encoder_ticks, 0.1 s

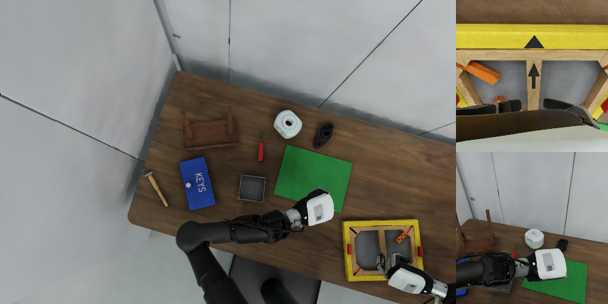R joints -43 -76 96 -18 -95 14 -36, 280 -211 49, 41 13 -90, -30 95 0, 29, tips -54 128 170, -51 175 167, -38 120 98, -57 127 97, -78 130 93. L joints -36 45 -46 -33 58 -5 -37, 384 90 113, 18 3 -98, 21 -98 1, 19, tips 60 132 170, 56 172 163, 42 123 105, 60 125 99, 80 126 100. Camera 303 350 1218, 14 4 -99, 27 -96 0
1554,1185,3144,1842,968,2204,1641,29,-54,128,170,-51,175,167,-38,120,98,-57,127,97,-78,130,93,1637,2557,1522,1675,2710,1988,1628,19,60,132,170,56,172,163,42,123,105,60,125,99,80,126,100

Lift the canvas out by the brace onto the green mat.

1565,1207,3143,1867,960,2217,1638,35,-54,128,170,-51,175,167,-38,120,98,-57,127,97,-78,130,93,1637,2558,1521,1675,2710,1989,1628,24,60,133,170,56,172,163,42,123,105,60,125,99,80,126,100
